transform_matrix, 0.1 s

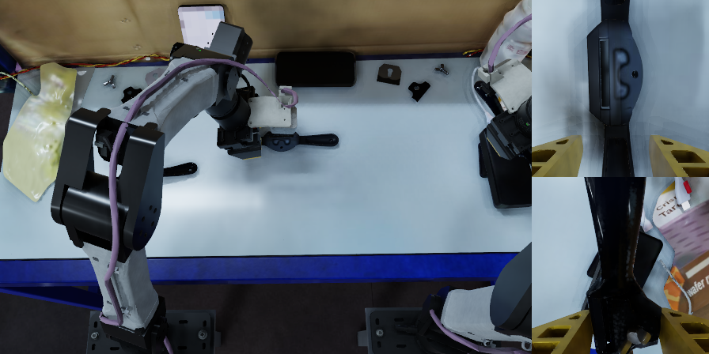R 290 -357 132, 18 -15 -97, 45 -87 22, 41. L 340 56 29, -2 -33 -95, -100 0 3, 43. Camera -17 8 838, 33 3 -94, -1 -100 -4
right matrix: 0.875 0.447 0.184 0.290 0.475 -0.866 -0.155 -0.357 0.090 0.223 -0.971 0.132; gripper: 0.041
left matrix: 0.005 -1.000 -0.025 0.340 -0.946 0.003 -0.326 0.056 0.326 0.025 -0.945 0.029; gripper: 0.043

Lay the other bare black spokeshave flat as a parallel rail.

right matrix: 0.876 0.446 0.183 0.290 0.474 -0.867 -0.155 -0.357 0.090 0.223 -0.971 0.132; gripper: 0.000
left matrix: 0.082 -0.993 -0.085 0.335 -0.977 -0.063 -0.205 0.095 0.198 0.100 -0.975 0.074; gripper: 0.044
